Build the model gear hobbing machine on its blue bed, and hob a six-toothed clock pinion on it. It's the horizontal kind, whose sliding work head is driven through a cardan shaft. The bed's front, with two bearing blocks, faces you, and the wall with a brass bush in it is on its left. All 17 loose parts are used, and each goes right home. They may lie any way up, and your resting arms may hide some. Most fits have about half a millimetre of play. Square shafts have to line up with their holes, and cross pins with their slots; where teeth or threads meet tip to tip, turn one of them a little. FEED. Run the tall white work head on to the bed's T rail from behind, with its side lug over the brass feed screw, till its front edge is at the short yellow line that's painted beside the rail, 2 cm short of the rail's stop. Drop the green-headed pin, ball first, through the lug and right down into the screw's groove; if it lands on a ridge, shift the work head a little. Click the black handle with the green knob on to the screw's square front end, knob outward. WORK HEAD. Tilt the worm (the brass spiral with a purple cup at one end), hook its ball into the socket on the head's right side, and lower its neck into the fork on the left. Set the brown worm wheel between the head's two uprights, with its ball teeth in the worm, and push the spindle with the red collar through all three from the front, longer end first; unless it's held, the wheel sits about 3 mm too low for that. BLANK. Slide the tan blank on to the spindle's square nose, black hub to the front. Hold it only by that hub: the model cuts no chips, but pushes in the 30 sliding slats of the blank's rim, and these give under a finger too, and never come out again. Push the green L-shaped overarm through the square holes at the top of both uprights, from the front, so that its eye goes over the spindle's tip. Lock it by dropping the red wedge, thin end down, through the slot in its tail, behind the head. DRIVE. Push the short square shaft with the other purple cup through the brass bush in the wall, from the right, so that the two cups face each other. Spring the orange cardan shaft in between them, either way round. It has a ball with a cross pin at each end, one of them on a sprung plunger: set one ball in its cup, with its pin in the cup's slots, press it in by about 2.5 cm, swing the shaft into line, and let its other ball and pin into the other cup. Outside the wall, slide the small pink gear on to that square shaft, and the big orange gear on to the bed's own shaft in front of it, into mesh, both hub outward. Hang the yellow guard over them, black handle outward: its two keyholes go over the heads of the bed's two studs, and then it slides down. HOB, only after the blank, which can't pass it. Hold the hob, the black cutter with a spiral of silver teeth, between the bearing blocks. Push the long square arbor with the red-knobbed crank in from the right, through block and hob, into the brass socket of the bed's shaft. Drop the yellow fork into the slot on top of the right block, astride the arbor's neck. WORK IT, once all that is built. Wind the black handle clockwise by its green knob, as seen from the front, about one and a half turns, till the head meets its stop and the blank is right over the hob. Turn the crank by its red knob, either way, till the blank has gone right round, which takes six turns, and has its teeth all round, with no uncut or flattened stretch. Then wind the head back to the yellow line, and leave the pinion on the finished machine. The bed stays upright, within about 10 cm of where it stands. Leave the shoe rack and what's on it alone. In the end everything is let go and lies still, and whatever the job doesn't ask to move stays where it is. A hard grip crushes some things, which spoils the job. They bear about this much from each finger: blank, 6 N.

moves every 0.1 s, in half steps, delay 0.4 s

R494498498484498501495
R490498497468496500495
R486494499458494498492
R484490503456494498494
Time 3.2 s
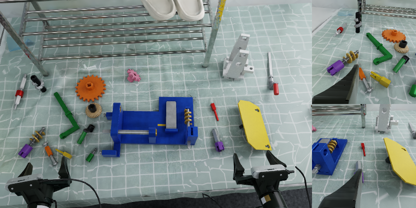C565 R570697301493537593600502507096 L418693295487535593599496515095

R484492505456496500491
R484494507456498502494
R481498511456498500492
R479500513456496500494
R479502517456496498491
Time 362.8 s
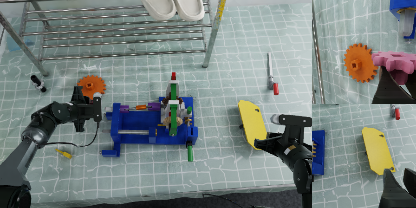C565 R580677308510579560599498487022 L444704344521583551499553415026

L510516493
L510518493
L504516494
L500514494
L496512496
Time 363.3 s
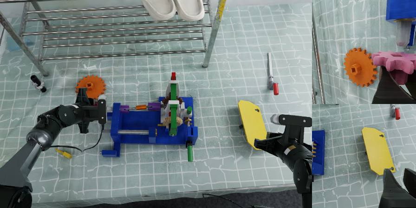C565 R580677308510579560599498487022 L447706344520582553498554416026

L496512496
L496512496
L496512496
L496510496
L498506496
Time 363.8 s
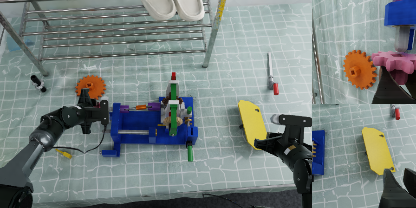C565 R580677308510579560599498487022 L448706344520582553498555416026

hold
hold
hold
hold
L500498500490500501490
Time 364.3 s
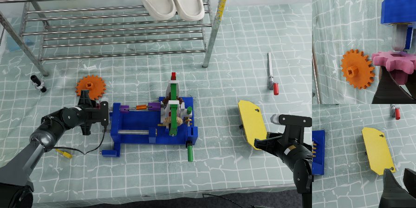C565 R580677308510579560599498487022 L448708343520583553498554416026

L502498498480500499490
L504496496474502499490
L506496496472502499490
L504496496480502499490
L500498498488500499490
L502496500
L508494502500500500490
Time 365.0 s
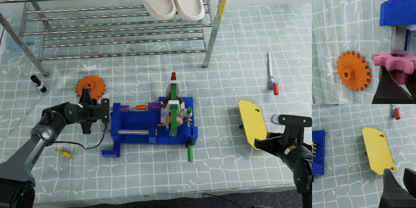C565 R580677308510579560599498487022 L449708343520587544497546411026

L514492505
L514492505
L512494505
L508498500
L506500498
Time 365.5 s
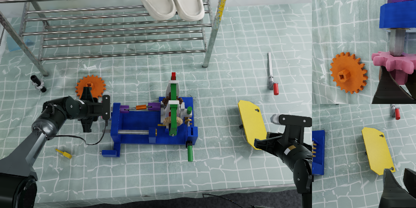C565 R580677308510579560599498487022 L449708342520590539498540408026

L504500498
hold
hold
hold
hold
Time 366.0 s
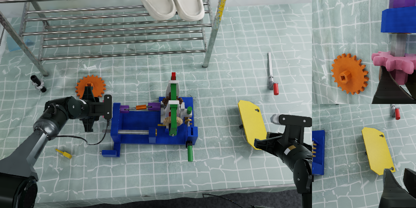C565 R580677308510579560599498487022 L450708343520590539498540409026

L508498498
L512496499500504498490
L512496499
L510498499
L514496499
L518496499
L518496499
L518496499
L518496499
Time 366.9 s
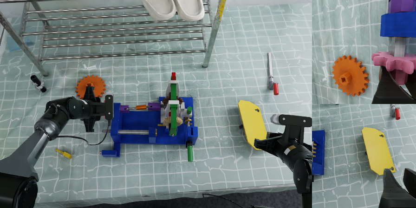C565 R580677308510579560599498487022 L451708343520590540498541409026

L520496499
L516496499
L516496499
L516496499
L516496499
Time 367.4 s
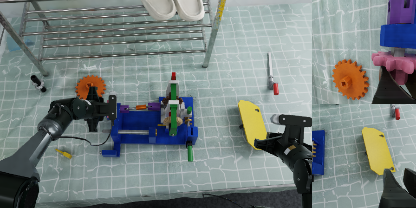C565 R580677308510579560599498487022 L454708343521589540498541409026

L516496497
L518494497498502496490
L522494495498502494490
L522494495498502494490
L522494495498502494490
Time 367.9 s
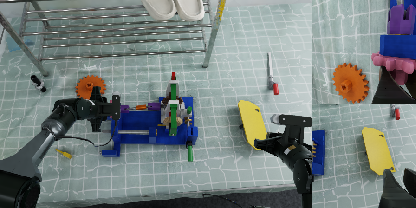C565 R580677308510579560599498487022 L456708343521589540498541409026

L522494495
L516494497498502496490
L510496499498500498490
L504498498
L502498498
L498498500498500500490
L494500500
L496500500
L498500498
